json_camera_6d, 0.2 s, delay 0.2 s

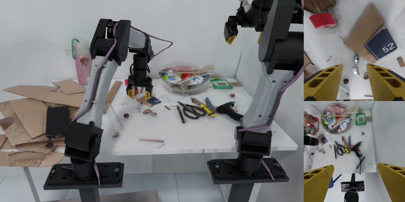R 309 -200 759, -2 54 84, 100 0 2, 94. L -53 -17 1009, -3 88 47, 99 9 -11, 52. Camera 509, 0 -88 -48
{"right": {"position": [0.309, -0.200, 0.759], "rotation": [-0.015, -0.839, 0.544, 1.000, -0.003, 0.023], "gripper": 0.094}, "left": {"position": [-0.053, -0.017, 1.009], "rotation": [0.138, -0.457, 0.878, 0.990, 0.093, -0.107], "gripper": 0.052}}

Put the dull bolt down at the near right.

{"right": {"position": [0.309, -0.200, 0.759], "rotation": [-0.015, -0.839, 0.544, 1.000, -0.003, 0.024], "gripper": 0.094}, "left": {"position": [-0.048, -0.023, 1.008], "rotation": [0.168, -0.470, 0.867, 0.986, 0.082, -0.146], "gripper": 0.053}}
